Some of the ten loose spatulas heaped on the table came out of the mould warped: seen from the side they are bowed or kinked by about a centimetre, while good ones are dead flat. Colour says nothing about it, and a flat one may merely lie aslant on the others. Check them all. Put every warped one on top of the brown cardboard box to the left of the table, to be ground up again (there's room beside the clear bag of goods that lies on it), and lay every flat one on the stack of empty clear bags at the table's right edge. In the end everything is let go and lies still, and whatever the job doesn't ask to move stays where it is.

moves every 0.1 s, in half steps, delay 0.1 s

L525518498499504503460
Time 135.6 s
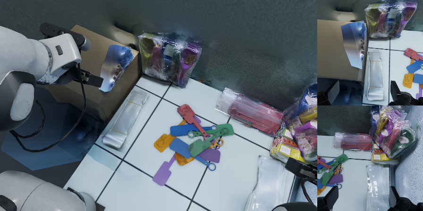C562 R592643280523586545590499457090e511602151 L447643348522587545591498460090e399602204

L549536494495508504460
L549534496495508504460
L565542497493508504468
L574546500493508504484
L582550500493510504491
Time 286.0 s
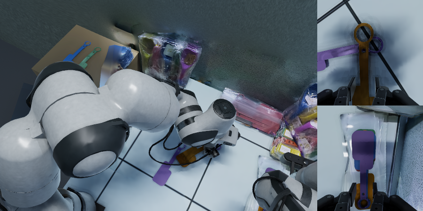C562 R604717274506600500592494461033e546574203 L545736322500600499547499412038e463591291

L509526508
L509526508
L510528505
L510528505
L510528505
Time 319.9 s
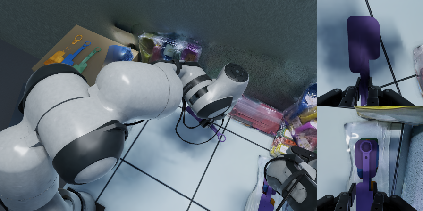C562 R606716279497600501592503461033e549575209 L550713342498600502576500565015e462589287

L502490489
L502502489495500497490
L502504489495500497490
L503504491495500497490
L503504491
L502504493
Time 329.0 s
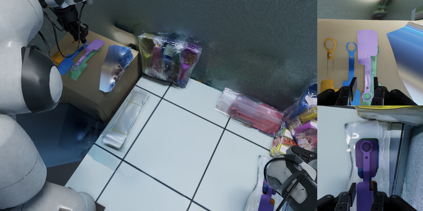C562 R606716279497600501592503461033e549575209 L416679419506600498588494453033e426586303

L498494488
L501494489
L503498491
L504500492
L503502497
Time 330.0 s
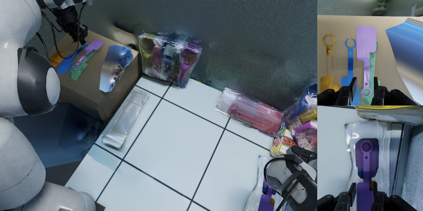C562 R606716279497600501592503461033e549575209 L417679417505600498588494453033e426585301

L496500508
L497502505
L497502505
L497502503
L497502503
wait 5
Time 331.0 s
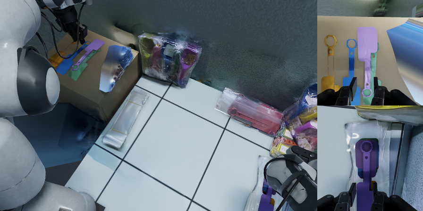C562 R606716279497600501592503461033e549575209 L416679417505600498588495453033e426585301

hold
hold
hold
hold
hold
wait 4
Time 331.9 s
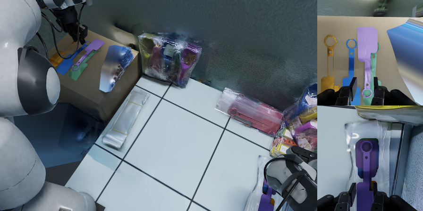C562 R606716279497600501592503461033e549575209 L416679417505600498588495453033e426585302

hold
hold
hold
hold
hold
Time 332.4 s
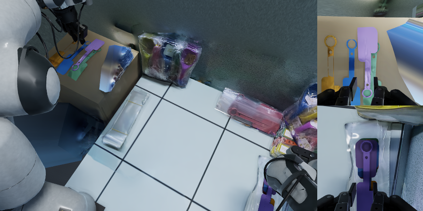C562 R606716279497600501592503461033e549575209 L416679418505600498588495453033e426586302

done
